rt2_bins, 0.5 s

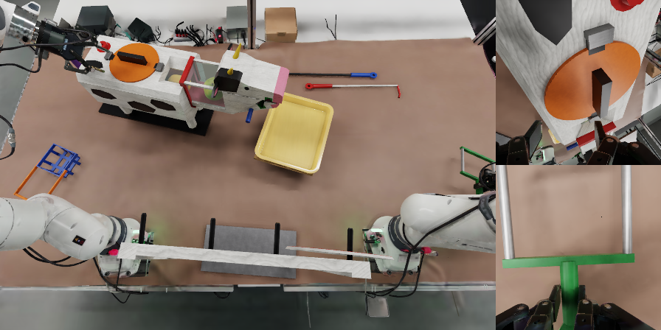R 160 -867 104, -10 16 -98, -45 -89 -10, 20. L 530 496 402, 8 -69 -72, 87 -31 39, 59. Camera -85 10 1040, 35 2 -94, 0 -100 -2

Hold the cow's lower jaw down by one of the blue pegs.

0 146 154 135 133 143 94 254 112 83 132 146 114 103 77
